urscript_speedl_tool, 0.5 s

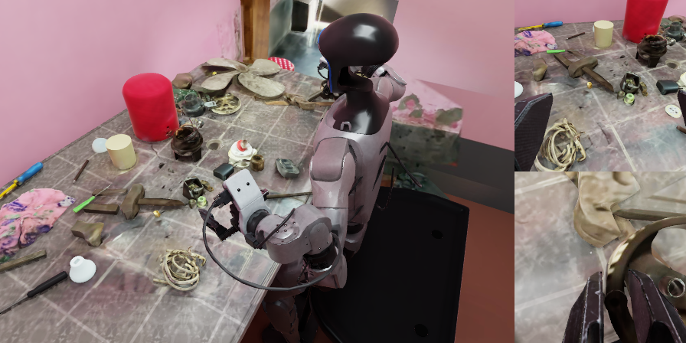R 249 671 1118, -39 84 39, 66 -4 75, 16. L -68 508 452, -63 25 73, 75 -4 66, 82. Camera 769, 0 69 72, 100 0 0

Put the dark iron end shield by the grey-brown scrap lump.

speedl(in_tool([-0.019, -0.002, 0.030, 0.00, 0.00, 0.00]), a=5) # right
rq_move(255) # right
speedl(in_tool([0.000, 0.000, 0.000, 0.00, 0.00, 0.00]), a=5) # left
rq_move(0) # left
